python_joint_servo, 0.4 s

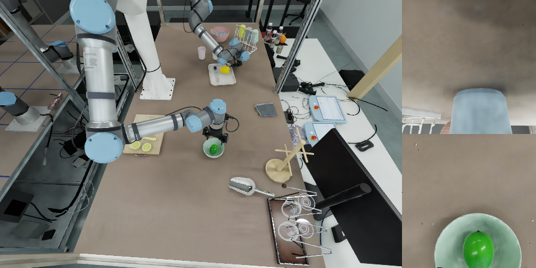R joints 64 -91 102 -78 129 -35, 480 -592 119, 0 0 -100, 93 -36 0, 88. L joints -46 -154 -30 -62 -91 34, 626 455 55, -30 86 -42, -94 -33 0, 88. Camera 448 -1142 1009, -5 56 -83, 100 5 -3
right.servo_j([1.118, -1.587, 1.787, -1.368, 2.256, -0.614])
right.gripper.move(0.088)
left.servo_j([-0.807, -2.690, -0.528, -1.076, -1.589, 0.596])
left.gripper.move(0.088)

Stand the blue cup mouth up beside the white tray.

left.servo_j([-0.832, -2.615, -0.732, -1.001, -1.620, 0.620])
